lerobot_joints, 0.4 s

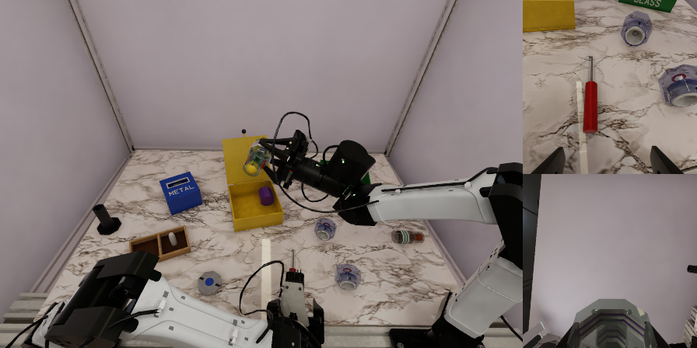R joints 47 95 54 54 -23 91, 291 -4 326, 34 91 22, 15 18 -97, 50. L joints -99 133 99 -43 -58 -87, 70 -91 69, 83 -25 -50, -18 -97 19, 66. Camera -163 4 643, 76 -1 -65, 0 -100 2
{"right_j1.pos": 46.9, "right_j2.pos": 94.6, "right_j3.pos": 53.9, "right_j4.pos": 54.4, "right_j5.pos": -22.7, "right_j6.pos": 91.1, "right_grip.pos": 53, "left_j1.pos": -99.4, "left_j2.pos": 132.8, "left_j3.pos": 99.3, "left_j4.pos": -42.8, "left_j5.pos": -58.0, "left_j6.pos": -86.6, "left_grip.pos": 70}

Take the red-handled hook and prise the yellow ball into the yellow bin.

{"right_j1.pos": 46.9, "right_j2.pos": 94.6, "right_j3.pos": 53.9, "right_j4.pos": 54.4, "right_j5.pos": -22.7, "right_j6.pos": 91.1, "right_grip.pos": 8, "left_j1.pos": -98.6, "left_j2.pos": 138.4, "left_j3.pos": 106.2, "left_j4.pos": -54.6, "left_j5.pos": -59.6, "left_j6.pos": -88.9, "left_grip.pos": 70}
